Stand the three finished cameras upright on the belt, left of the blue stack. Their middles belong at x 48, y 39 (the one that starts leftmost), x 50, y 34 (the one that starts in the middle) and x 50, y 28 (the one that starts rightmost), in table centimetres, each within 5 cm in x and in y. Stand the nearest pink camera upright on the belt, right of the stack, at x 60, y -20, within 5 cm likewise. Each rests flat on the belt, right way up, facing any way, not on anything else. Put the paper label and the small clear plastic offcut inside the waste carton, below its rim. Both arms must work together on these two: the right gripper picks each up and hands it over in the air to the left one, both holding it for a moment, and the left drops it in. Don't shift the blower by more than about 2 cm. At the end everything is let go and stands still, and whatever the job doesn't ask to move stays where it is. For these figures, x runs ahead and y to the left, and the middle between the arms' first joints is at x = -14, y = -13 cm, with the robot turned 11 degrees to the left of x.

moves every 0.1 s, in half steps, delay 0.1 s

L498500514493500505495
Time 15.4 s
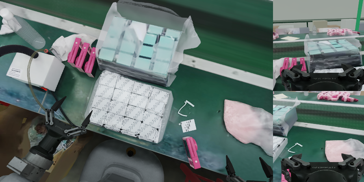C578 R582648232503557582600503495103e530607094 L451646272545527585589500454102e380590133

L498502527485502508495
L497490546482502511490e446534559
L498490551481504513493e444548576
L501486551483504514490
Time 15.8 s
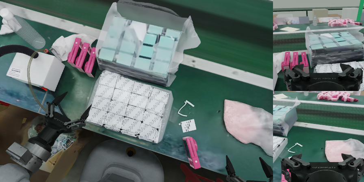C578 R582648232503557582600503495103e530607094 L450648278543541580588499453094e376595140

L498488551480502514493
L499486547482504511490
L497484546487504512494e429526627
L497494537488502511493e383470655
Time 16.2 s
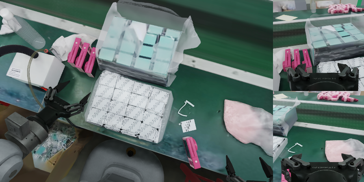C578 R582648232503557582600503495103e530607094 L450647287540556572587500451083e369607157

L498496530488504511495
L499502526486502509493
L495500530488502511495e440442633
L496500529488504511494e453436626
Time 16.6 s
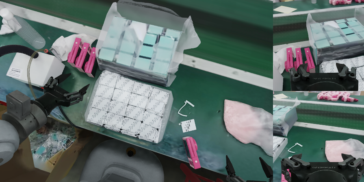C578 R582648232503557582600503495103e530607094 L449646293537566565587500450075e351599186

L495500533488502511500
L494500534488502511493
L494500534486502509495e486432604
L492500533488502511493e490426597
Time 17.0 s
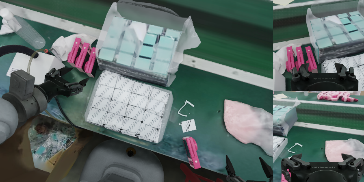C578 R582648232503557582600503495103e530607094 L449646298534575557586500449069e345588209

L492500533489500509500
L492502533486500509493
L492502536485502511495e511430584
L481500558481500515487e521398603
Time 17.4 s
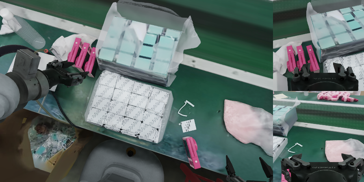C578 R582648232503557582600503495103e530607094 L449646303531582549585499447061e345577226

L486502543483500514490
L475500565473496519493e549356614
L474500557476500519500e548354603
L453504587466496526489e587290632
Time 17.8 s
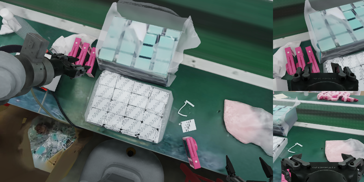C578 R582648232503557582600503495103e530607094 L452647307530586541583498445050e349568240

L429506618458490535489e644220655
L380528637470470535486e626242626
L321542662485448535492e601270588
L285544670503432530492e562314544
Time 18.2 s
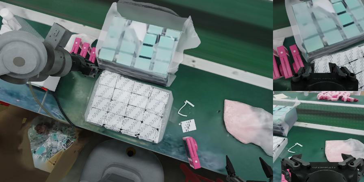C578 R582648232503557582600503495103e530607094 L461654306530592524581488442037e358557255

L282548655517426520500e529374509
L319540616521438513500e507432492
L393534550513464506500
L472516508503488500500
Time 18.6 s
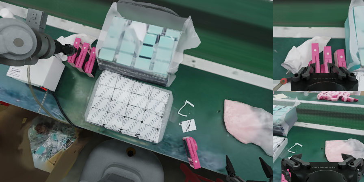C578 R582648232503557582600503495103e530607094 L433663328511592538597499475031e363540259

L496506499
hold
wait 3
L498518509
L498534517
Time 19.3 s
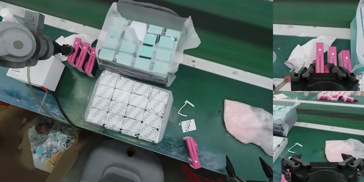C578 R582648232503557582600503495103e530607094 L432665328510592539597499478031e364540259

L496542526
L499544528502498501500
L500538524
L503532518
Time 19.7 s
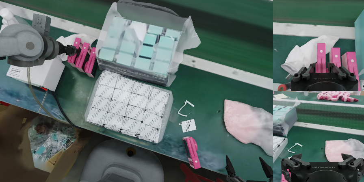C578 R582648232503557582600503495103e530607094 L432673332509592539598499478031e368542264

L501516514e505516507
L499504507e496512499
L497498503500498500479
L500500500500500500479
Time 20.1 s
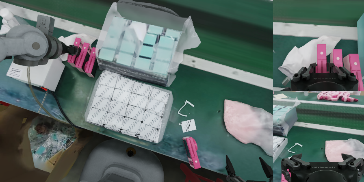C578 R582648232503557582600503495103e530607094 L432676334509592539598500479028e370544266

L500500500500500500485
L500500500500500500486
L500500500500500500486
L500500500500500500486
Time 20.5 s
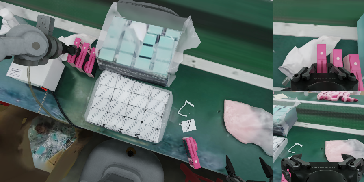C578 R582648232503557582600503495103e530607094 L432676334509592539598500479024e370544266

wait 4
L499476502
L500452503
L505410510
L505384510
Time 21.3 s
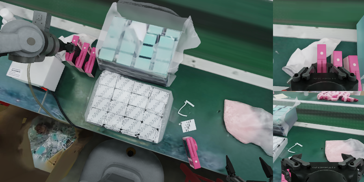C578 R582648232503557582600503495103e530607094 L431670334508592538598500479024e368542264

L511392542e480484477
L516418567e509486505
L513458607503496500490
L512484632503494500490
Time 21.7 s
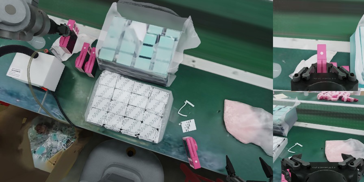C578 R582648232503557582600503495103e530607094 L433652343509592538598499478024e367539262

L508498643503494500490
L503500646503494500490
L504500639502494501490
L503500630502492501490
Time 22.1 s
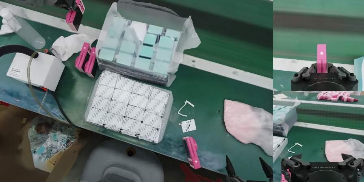C578 R582648232503557582600503495103e530607094 L437653369509592538598499480024e385540275

L500528609504494501490
L498556591504496501490
L492584554
L494586537
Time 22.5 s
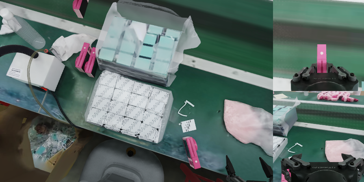C578 R582648232503557582600503495103e530607094 L439662387508592538598499482024e402550284

L494568522
L497548513
L498526511
L501522508
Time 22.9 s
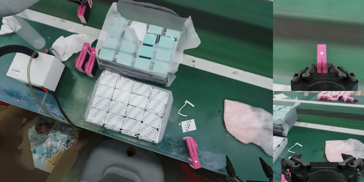C578 R582648232503557582600503495103e530607094 L438675390507592539599500483024e410561286

L503510505e517504502
L503500505e511496502
hold
hold
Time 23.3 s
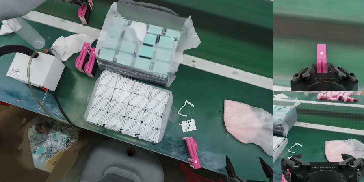C578 R582648232503557582600503495103e530607094 L439678391507592539599500483024e412562286

hold
L502498501500500500514
L502498501500500500512
L500500500500500500509
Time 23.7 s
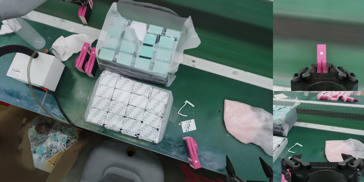C578 R582648232503557582600503495103e530607094 L439677391507592539599500483029e412562286

hold
hold
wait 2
L500478494
L496456489
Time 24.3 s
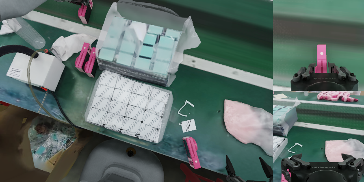C578 R582648232503557582600503495103e530607094 L439677390507592539599500483034e411561286

L497430473
L498422456
L512448425498504499500
L518478404498508499500
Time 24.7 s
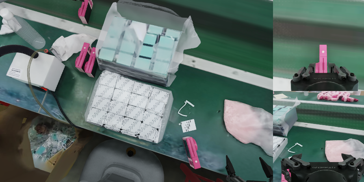C578 R582648232503557582600503495103e530607094 L437663386506591540599500484034e401549283

L520500377496510499500
L521500370497508500500
L525498362498510499500
L526500355497510497500
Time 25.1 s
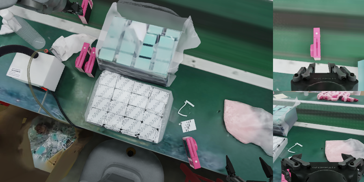C578 R582648232503557582600503495103e530607094 L438661364508591540598500480034e386540276

L520504355497508500500
L520506358498510499500
L513518376498508499500
L500532394
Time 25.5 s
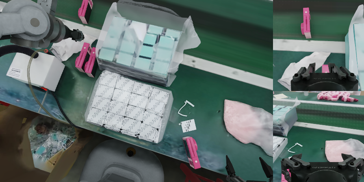C578 R582648232503557582600503495103e530607094 L440661338510591540597500476034e373538267

L498530426e467526480
L495526451e476526485
L503512479
L505502494
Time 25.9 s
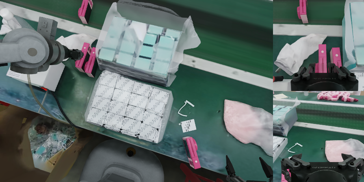C578 R582648232503557582600503495103e530607094 L439667325510592538597500474034e367541263

L503496503
L500496503
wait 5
L503512505
L504522511
L502534515
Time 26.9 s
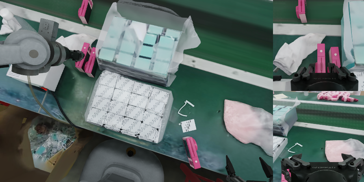C578 R582648232503557582600503495103e530607094 L440668325511592539597499474034e368542264

L503538518
L501534517
L501530517
L501516511
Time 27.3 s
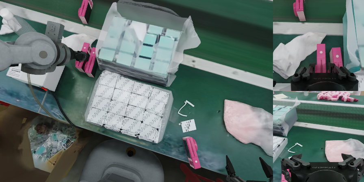C578 R582648232503557582600503495103e530607094 L441675327511592538597500474034e372544268

L499506504
L500500503500498500475
L500500503500498500475
L502500501500500500482e494508498
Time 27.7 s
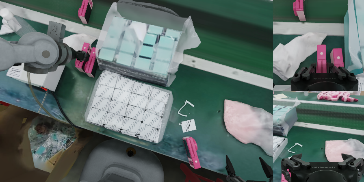C578 R582648232503557582600503495103e530607094 L441676328510592539597500475026e373545269

L500502500500500500487e494508498
L498502499500500500487
L497500500500500500487
hold
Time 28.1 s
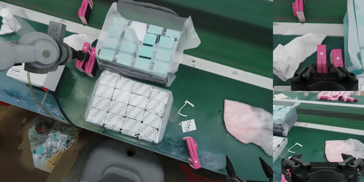C578 R582648232503557582600503495103e530607094 L441676329511592539597499475024e372545268

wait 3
L500476500
L502452501
L506410508
L509382511
L517390544e482484479
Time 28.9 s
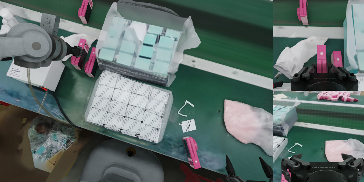C578 R582648232503557582600503495103e530607094 L440664329509592538597500475024e369542265

L523416571501500498490e510488506
L520458608
L523484635503496500490
L517500645503494500490
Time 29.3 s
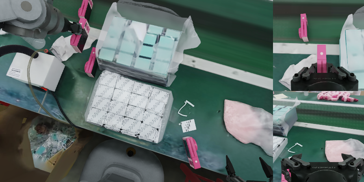C578 R582648232503557582600503495103e530607094 L445651344510592538597500474024e373539267

L514500648503494500490
L514500642501494498490
L513500634501494498490
L508528616503494500490
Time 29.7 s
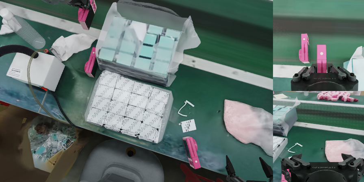C578 R582648232503557582600503495103e530607094 L450653370510592537597499476024e391542279

L505554597504496501490
L500582558
L497590537
L497572519
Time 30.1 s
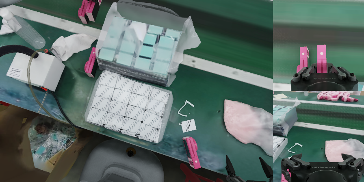C578 R582648232503557582600503495103e530607094 L452665385509592538597500477024e407553285

L498552511
L498530511
L500526506e524512503
L502512504e519500503
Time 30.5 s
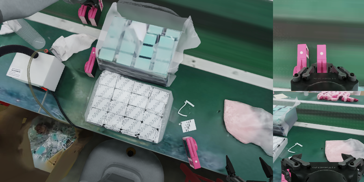C578 R582648232503557582600503495103e530607094 L451676387509592539598499478024e412561286

hold
hold
hold
L500498503500500500514
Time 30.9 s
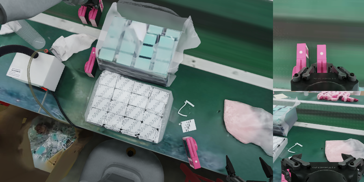C578 R582648232503557582600503495103e530607094 L451677387509592539598500478024e414561286

L500498503500500500512
L502500501500500500509
L503502497
hold
